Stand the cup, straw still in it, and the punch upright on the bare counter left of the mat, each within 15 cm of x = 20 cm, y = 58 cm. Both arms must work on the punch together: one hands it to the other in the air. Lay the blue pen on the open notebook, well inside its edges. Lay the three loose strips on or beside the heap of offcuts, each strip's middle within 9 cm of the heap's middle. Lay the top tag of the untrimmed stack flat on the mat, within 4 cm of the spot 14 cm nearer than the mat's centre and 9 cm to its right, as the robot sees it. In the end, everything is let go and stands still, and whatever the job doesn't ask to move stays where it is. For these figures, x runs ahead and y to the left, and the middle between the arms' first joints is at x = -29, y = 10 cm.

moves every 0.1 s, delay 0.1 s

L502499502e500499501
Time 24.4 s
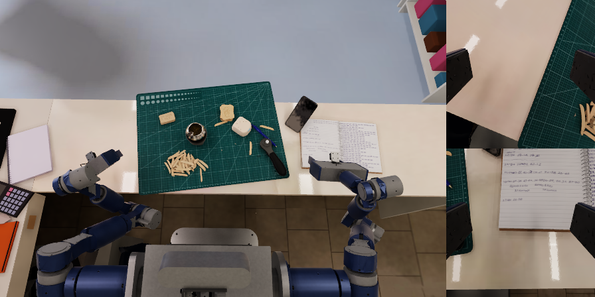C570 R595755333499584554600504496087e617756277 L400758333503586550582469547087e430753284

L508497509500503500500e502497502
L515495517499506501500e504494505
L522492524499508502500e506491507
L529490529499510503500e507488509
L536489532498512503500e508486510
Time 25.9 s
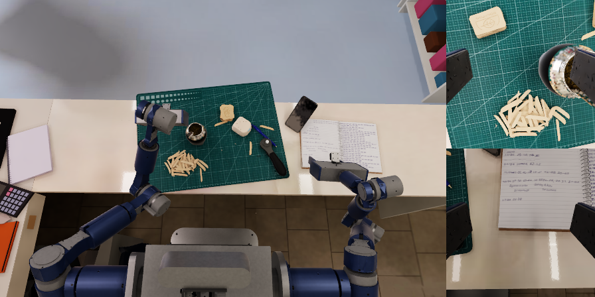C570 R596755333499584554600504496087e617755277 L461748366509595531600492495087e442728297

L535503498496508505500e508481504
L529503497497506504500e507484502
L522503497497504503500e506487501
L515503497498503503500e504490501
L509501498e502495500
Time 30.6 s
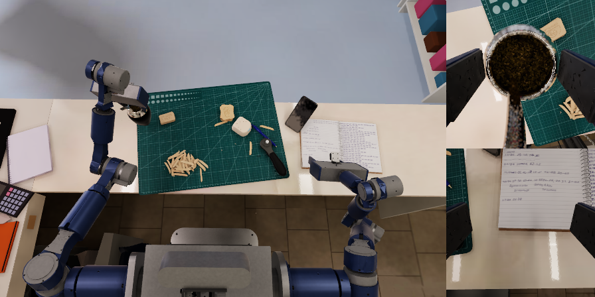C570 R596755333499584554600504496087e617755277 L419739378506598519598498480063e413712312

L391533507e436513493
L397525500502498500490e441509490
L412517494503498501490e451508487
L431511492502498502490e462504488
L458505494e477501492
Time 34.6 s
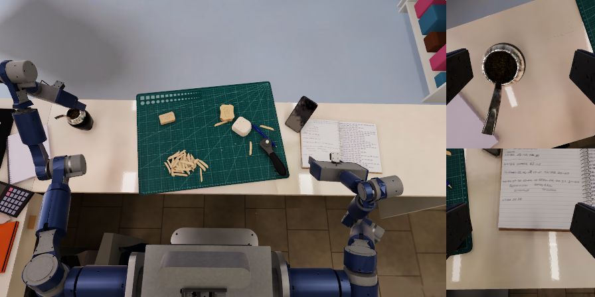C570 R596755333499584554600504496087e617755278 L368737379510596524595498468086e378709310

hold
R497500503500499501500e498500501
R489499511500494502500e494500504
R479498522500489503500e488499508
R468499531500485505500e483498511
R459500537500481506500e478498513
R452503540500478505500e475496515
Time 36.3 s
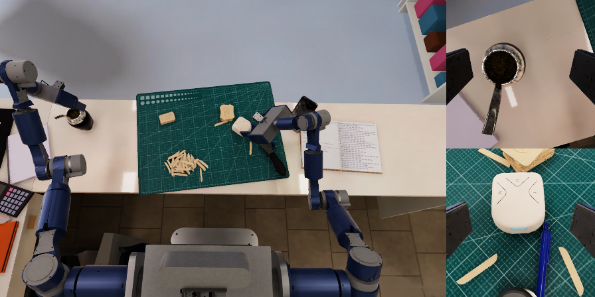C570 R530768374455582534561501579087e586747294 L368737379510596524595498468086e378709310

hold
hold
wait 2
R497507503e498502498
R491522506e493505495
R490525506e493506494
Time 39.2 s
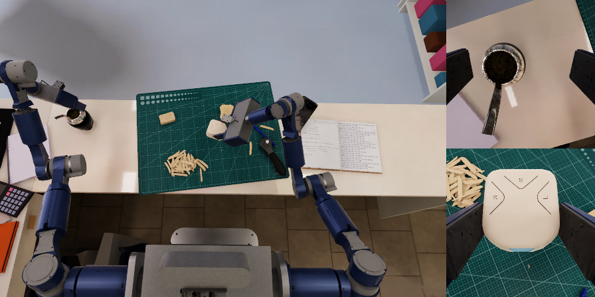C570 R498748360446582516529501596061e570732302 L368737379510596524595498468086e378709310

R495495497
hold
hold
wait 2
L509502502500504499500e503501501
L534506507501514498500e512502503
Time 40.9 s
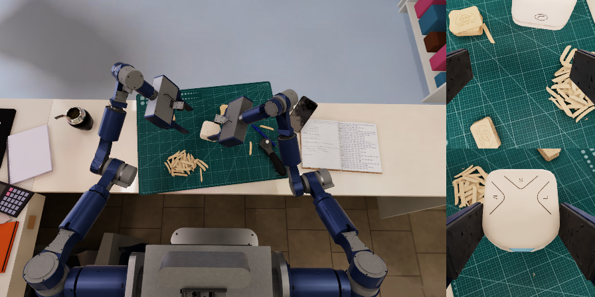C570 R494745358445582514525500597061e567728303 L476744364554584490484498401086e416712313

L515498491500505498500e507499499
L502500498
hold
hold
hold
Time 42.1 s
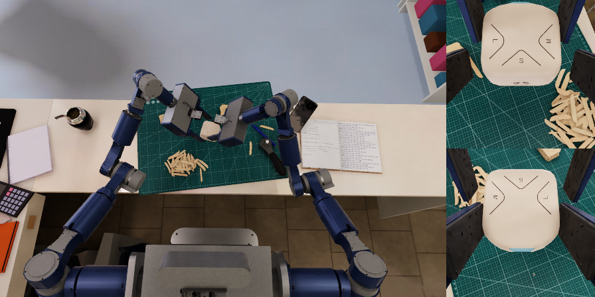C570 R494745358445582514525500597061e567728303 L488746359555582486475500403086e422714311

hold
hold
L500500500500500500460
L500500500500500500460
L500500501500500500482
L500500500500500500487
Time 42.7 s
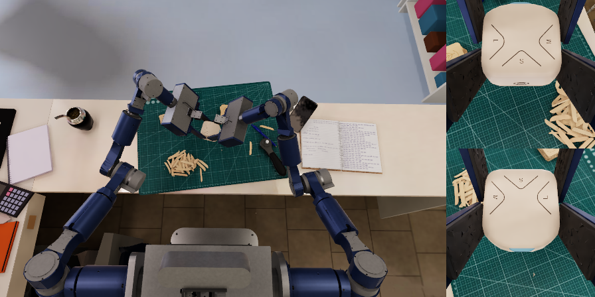C570 R494745358445582514525500597061e567728303 L488746359555582486475500403060e422714311

L500500500500500500487
L500500500500500500487
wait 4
R500500500500500500526
R500500500500500500526
R500500500500500500511
hold
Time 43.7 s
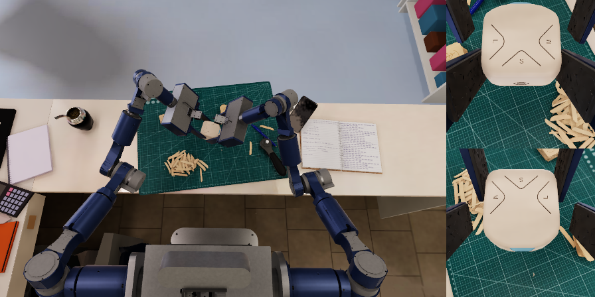C570 R494745358445582514524500597085e568728304 L488746359555582486475500403060e422714311

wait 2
R518486496
R535472491
R537464502499508497460
R533459513497515494460
R518475509498509496461
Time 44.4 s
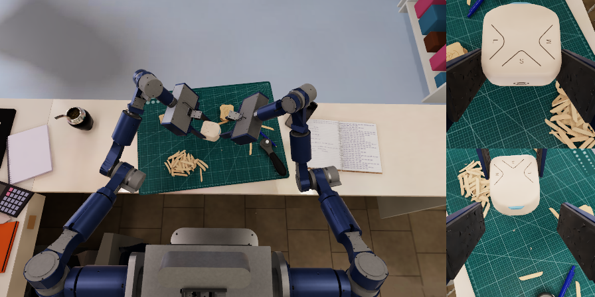C570 R507733357449584517532501595056e572724306 L488746359555582486475500403060e422714311

R503493502500502499474
R500501499500500499491
hold
hold
hold
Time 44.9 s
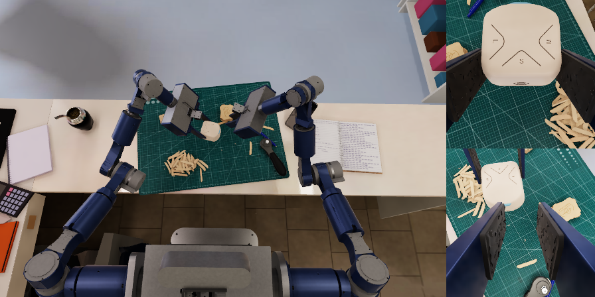C570 R510728359451585519538501593026e572718309 L488746359555582486475500403060e421715311

hold
L494503501499499499490e496504500
L477510505497496496490e484517498
L453520508496492493490e470532495
L428530508495488492490e457545488
L407539504495484493490e447550480
L391543495497482496490e441552470
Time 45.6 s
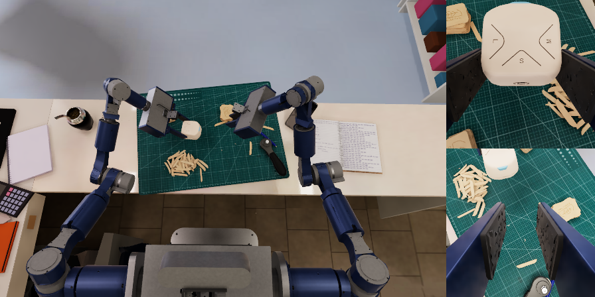C570 R510728359452585519538501593025e572718309 L464756362565575490490496401060e407729307

L382544483498482500490e440548461
L382538473500482504490e442539456
L393528466501484508490e448530455
L408521463501488510490e456520458
L432512468502492509490e467512467
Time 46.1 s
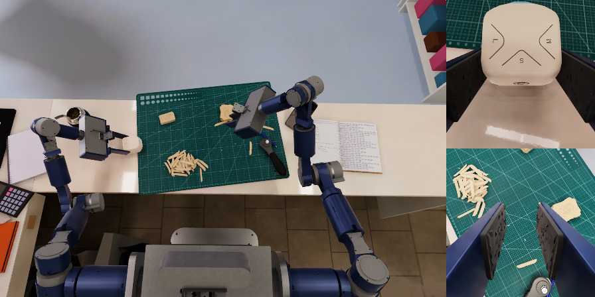C570 R510728359452585519538501593025e572718308 L405774351561578511521497402060e379750288

L460506479501495506490e481506479
L486502492e493502492
L498501499
hold
hold
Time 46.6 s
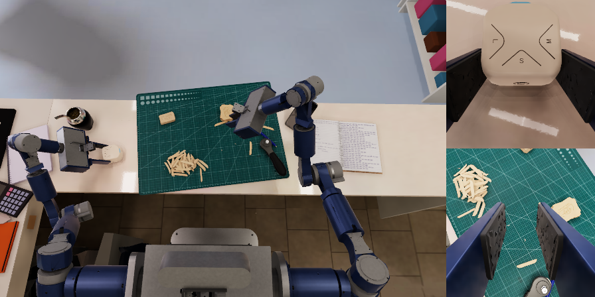C570 R510728359452585519538501593025e572718308 L390776344555582516527500404060e370753279

hold
L500501500
L500502500
L500502500
L500502500
L500502500
L500503500
L500503500
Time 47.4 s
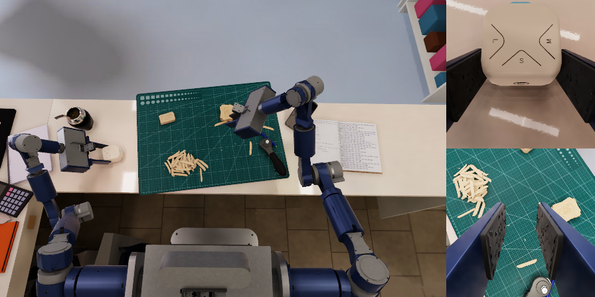C570 R510728359452585519538501593025e572718308 L390777344554582516527500404060e370753279

L500503500
L500503500
L500502500
L500502500
L500503499
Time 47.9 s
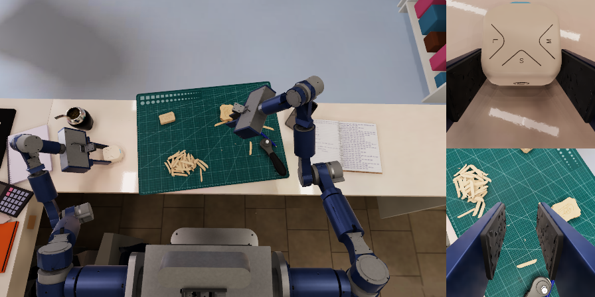C570 R510728359452585519538501593025e572718308 L390778344554582516527500404060e370754278

L500503499
L500503500
L500500500
L500500500
hold
L500500500
L499499499
L499498499
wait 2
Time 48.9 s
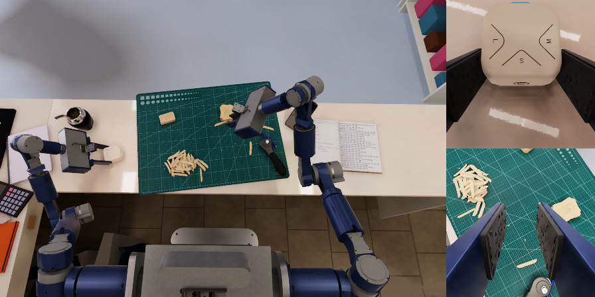C570 R510728359452585519538501593025e572718308 L390778344555582516527500404060e370754278

hold
hold
L500500500500500500528
L500500500500500500528
L500500500500500500511
hold
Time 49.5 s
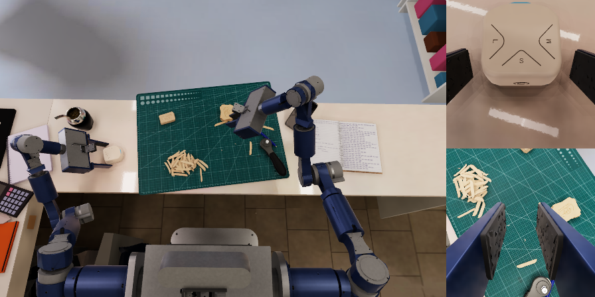C570 R510728359452585519538501593025e572718308 L390778344555582516527500404086e370754279

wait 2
L500478500
L500455500
L515451506503498492460
L529453513506495485460
L537460514505496485460
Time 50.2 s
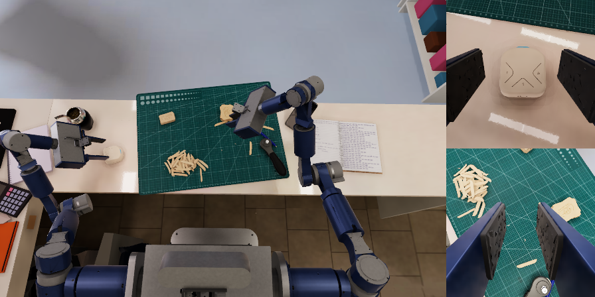C570 R510728359452585519538501593025e572718308 L394761346561577520530500405057e372749285

L542464515505497486470
L544466515504497490487
L544467515503498493495
L525481509502500496500
L505495502
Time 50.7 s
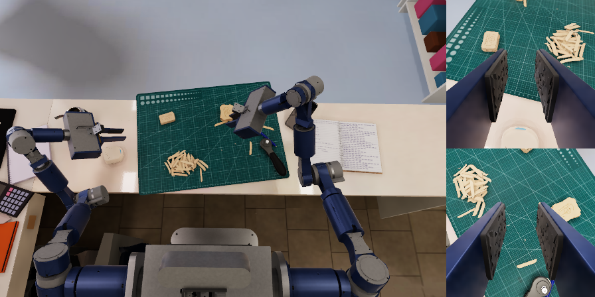C570 R510728359452585519538501593025e572718308 L416743353574562528535500406022e384748292

hold
hold
hold
R517529516497509498500e511515497
R558595542493526492500e534545487
R596645545491536485500e551565474
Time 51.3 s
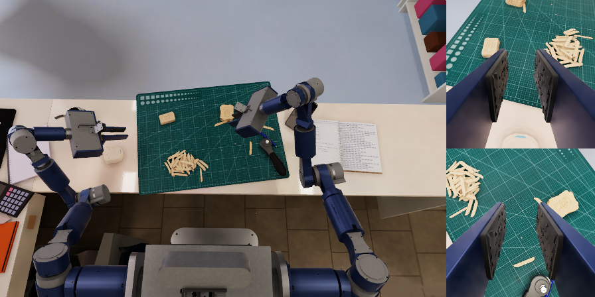C570 R516739365456587522548502588025e575722307 L417742353574561528535500406022e385747293

R563591521494521490500e532539482
R540553505497510494500e519521487
R522528504500506496500e511512492
R509511499499502498500
hold
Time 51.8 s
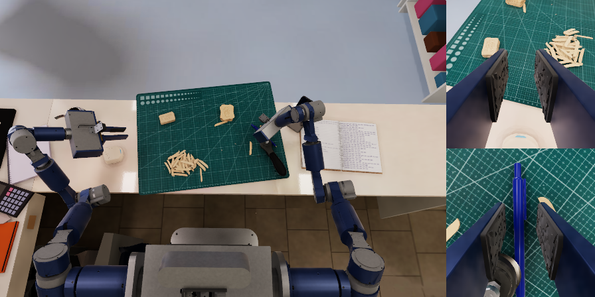C570 R543778373478594524572500569025e589740299 L417742353574561528535500406022e385747293

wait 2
R500501500
R500502500500499500500
R499502500
R499503500500498500500
R499503500
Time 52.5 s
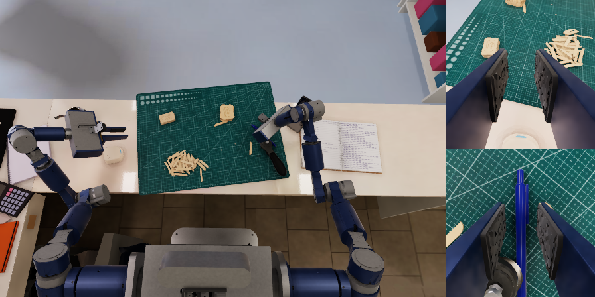C570 R542778373477594524571500570025e589740299 L417742353574561528535500406022e385747293

hold
R500502500
R500502500
R500503500
R500503500
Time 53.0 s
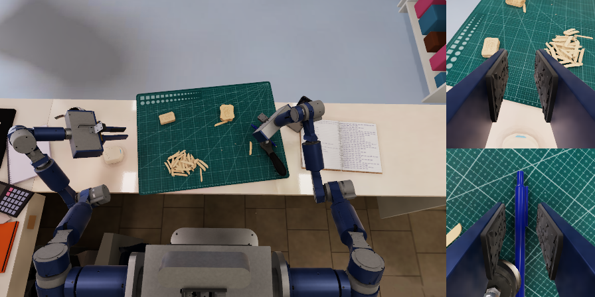C570 R542778374476594524571499571025e589740299 L417742353574561528535500406022e385747293

R501503500
R500502500
R500503500
R500503500
R500503499
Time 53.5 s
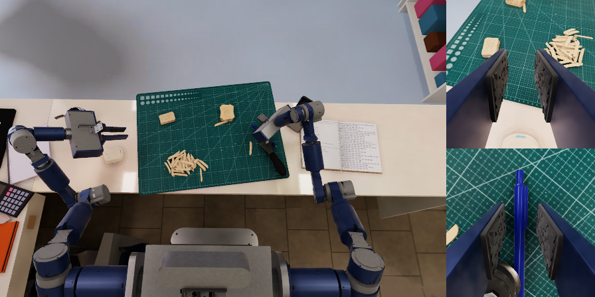C570 R542779374476594525571500571025e589740299 L417742353574561528535500406022e385747293

R500503499
R500503500
R500502500
R500502500
R500503500
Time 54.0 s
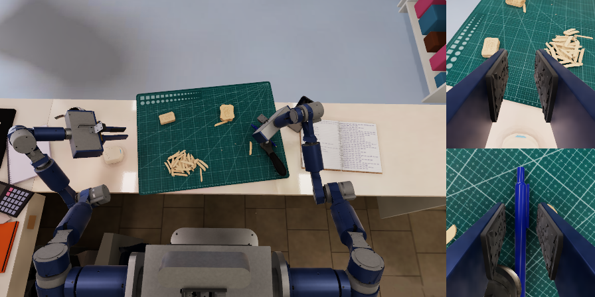C570 R542780374476594524571500571025e589741299 L417742353574561528535500406022e385747293

R500503500
R500500500
R500500500
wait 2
R500501500500500500475
R500500500500500500475
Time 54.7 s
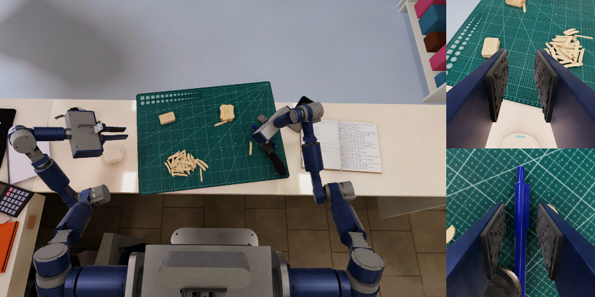C570 R542781374476594524571500571016e589741299 L417742353574561528535500406022e385747293

R500500500500500500494
R500501500500500500494
R501500500500500500494
R500482500
R500465500
R511457491500507500494
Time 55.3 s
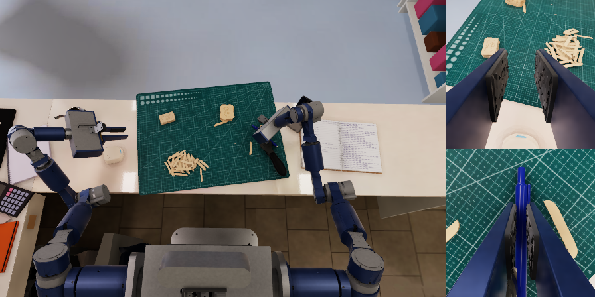C570 R543778373477594524570500571007e590740299 L417742353574561528535500406022e385747293

R522455481500515500494
R530460476501513500494
R534466474501509500494
R537467475500506500494
R538466478500504500494
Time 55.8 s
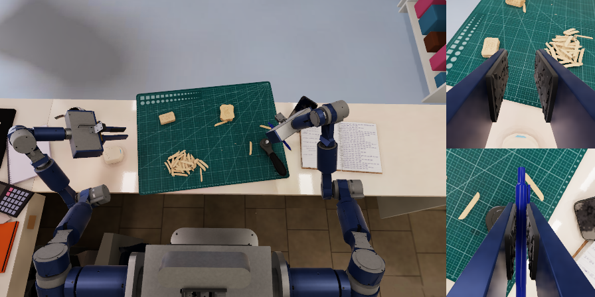C570 R556756362482594528583499556007e596736301 L417742353574561528535500406022e385747293

R540468480500503500494
R541467482501503500494
R542467485
R544466489
R543464494
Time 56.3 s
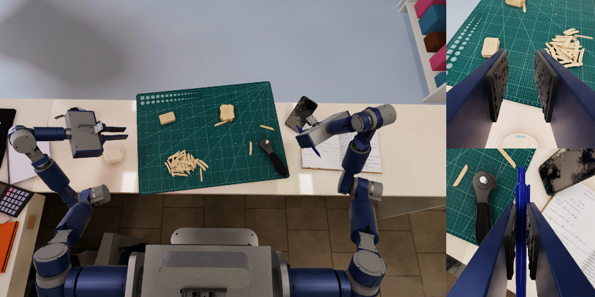C570 R578738352483594529586500551007e608728303 L417742353574561528535500406022e385747293

R542463497500501500494e535466500
R537459502e534459500
R533455506
R518473504
R504492501
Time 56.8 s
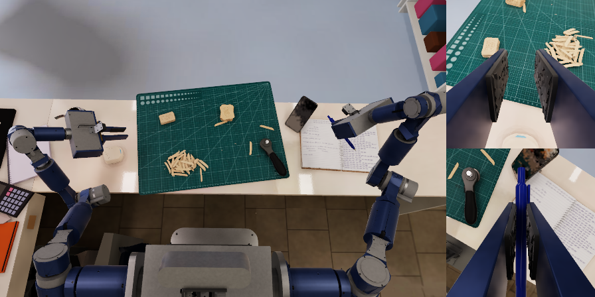C570 R597717352483594530586500551007e622710304 L417742353574561528535500406022e385747293

hold
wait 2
R500508503e501506498
R502527514500500501494e503519494
R504552524e506535487
R506573527499501501494e508546480
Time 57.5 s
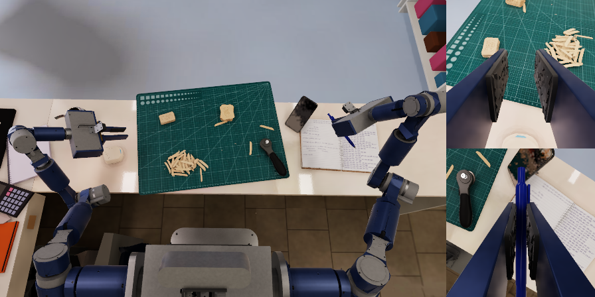C570 R598724356482594530586500551007e623714301 L417742353574561528535500406022e385747293

R509586523e509550473
R513590516e510549468
R514585508e509543467
R512569502500500499494e507532471
R507542499e505519481
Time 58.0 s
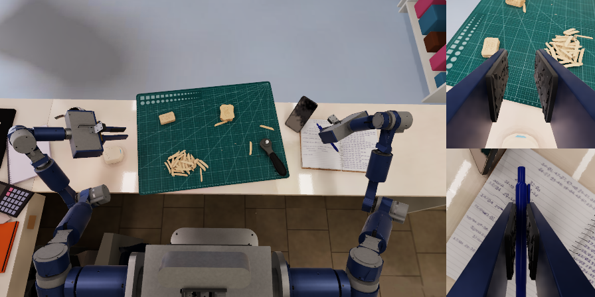C570 R604768366482594529586501550007e628737288 L417742353574561528535500406022e385747293

R503516498e502507493
R501503499
hold
hold
hold
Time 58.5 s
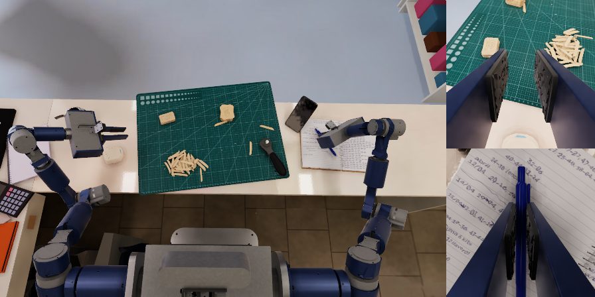C570 R606776365483594529586500551007e629741284 L417742353574561528535500406022e385747293

R500500501
R500501500
R500502500
R500503500
R500503500
R500503500
R500503500
R500502500
R500502500
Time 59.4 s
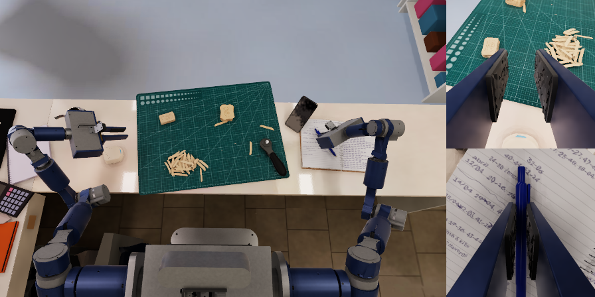C570 R606777365483594529586500551007e629742283 L417742353574561528535500406022e385747293

R500503500
R500503500
R500503500
R500503500
R501503500
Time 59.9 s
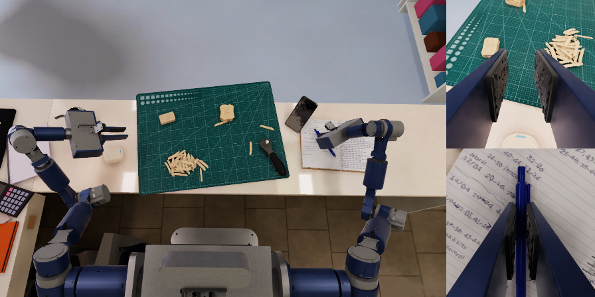C570 R606778365483594530586500551007e629742283 L417742353574561528535500406022e385747293

R501502500
R500500500
hold
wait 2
R500500500500500500516
R500500500500500500516
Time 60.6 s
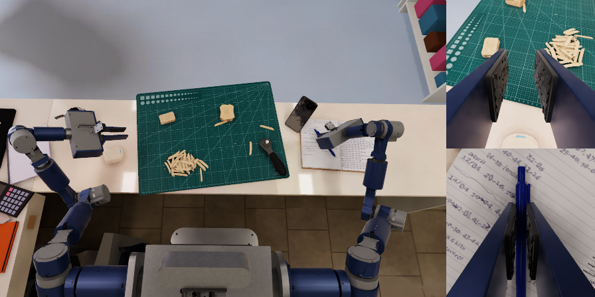C570 R606778365483594530586500550011e629742283 L417742353574561528535500406022e385747293

R500500500500500500506
hold
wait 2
R500485500
R500470500
R485461495502492502500
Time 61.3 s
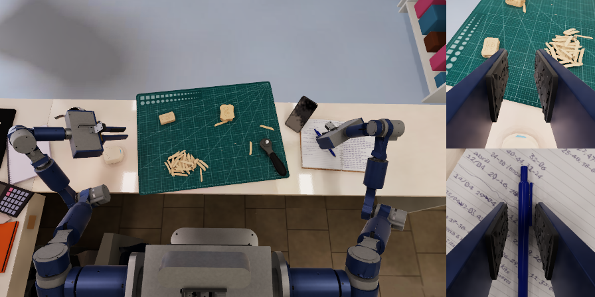C570 R606775365483594529586500551022e628741284 L417742353574561528535500406022e385747293

R472457489503484503500
R463461487503482503500
R458465487503482503500
R475480493501489502500
R495495499
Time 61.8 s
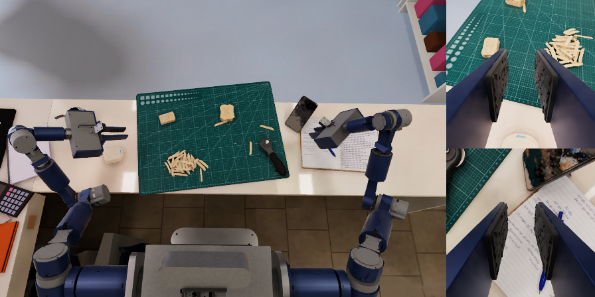C570 R590755360470592527570501572022e627734290 L417742353574561528535500406022e385747293

hold
hold
hold
L505502504499499499500e504501500
L518507514498499497500e512503501
L535515525497499495500e522505501
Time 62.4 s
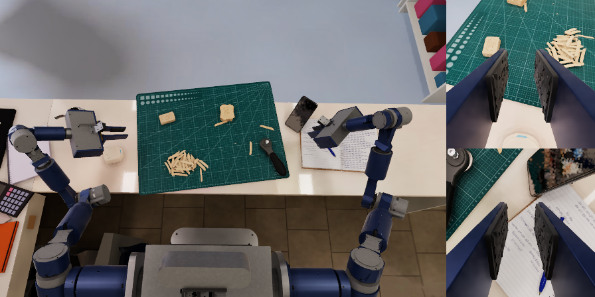C570 R589754360470591527569501573022e626733291 L418743355574561528536499407022e387748293

L551523534497498493500e533508500
L565530538496497493500e542508499
L577536537496498495500e547506498
L585540532e549504496
L587540525500499501500e550502494
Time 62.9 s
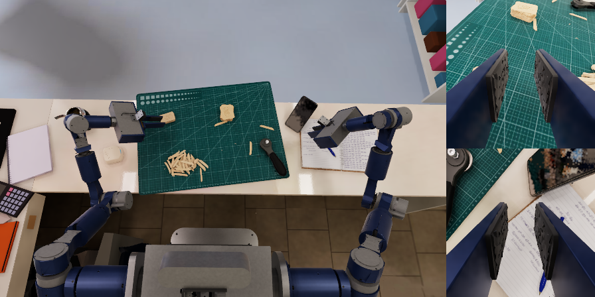C570 R589754360470591527569501573022e626733291 L451759373579555527539490408022e406750292

L586536518502500503500e548499492
L582528510505502503500e544496492
L570520503505503503500e536495492
L554512501505502503500e527495494
L532506500503501502500e516497496
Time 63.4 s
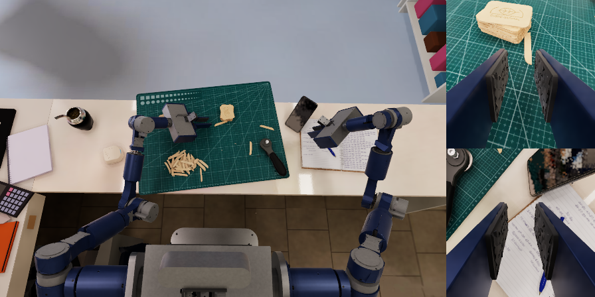C570 R589754360470591527569501573022e626733291 L492775380577557529537497407022e428749289

L512501500e506498499
hold
hold
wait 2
L502502501e500500500
L505506502e500499501
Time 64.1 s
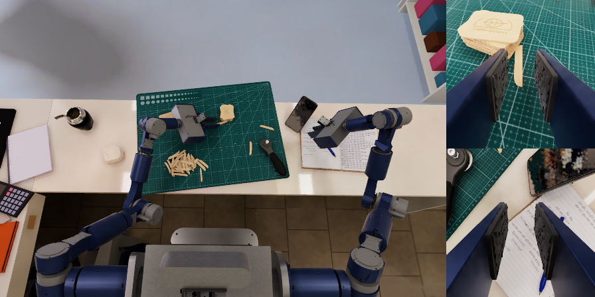C570 R589754360470591527569501573022e626733291 L498776380576558530537499407022e432748288

L505507502e500499501
L503504501e500500500
hold
hold
hold
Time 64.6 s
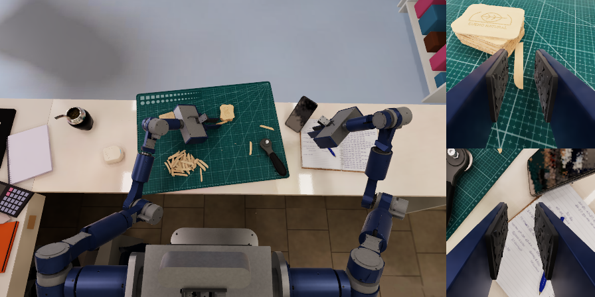C570 R589754360470591527569501573022e626733291 L500778380576558530537499407022e432748288

hold
L501500501
L501501501
L501501500
L502502500
L502502501
L501502501
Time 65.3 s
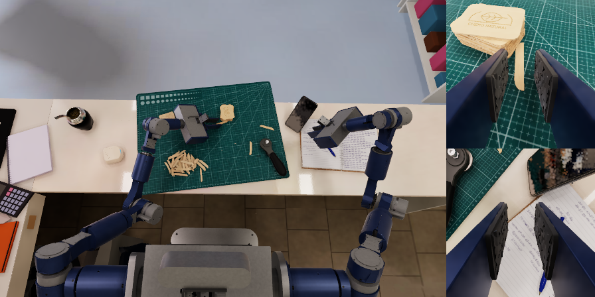C570 R589754360470591527569501573022e626733291 L500779381576558530537500407022e432748288

L500502500
L500503500
L500503500
L500502500
L500503500
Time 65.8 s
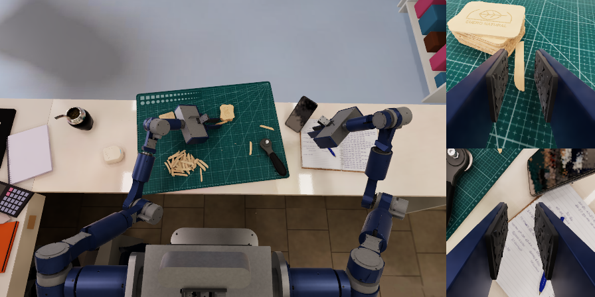C570 R589754360470591527569501573022e626733291 L501779381576558530537500407022e432748288

L500503500
L500503500
L500500500
L500500500
hold
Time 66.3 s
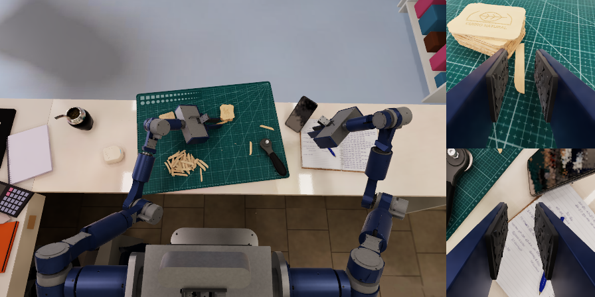C570 R589754360470591527569501573022e626733291 L501779381576557530537500407022e432748288

hold
L500501500500500500479
L500501500500500500479
L500501500500500500494
L500501500500500500494
L500500500500500500494
L494491489
L488483479
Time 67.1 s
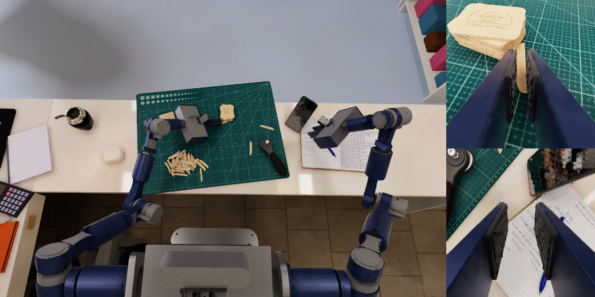C570 R589754360470591527569501573022e626733291 L500779380576557530537500407007e432749288

L493490486
L499498496
hold
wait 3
L498499499e499501499
L494498494e499504496
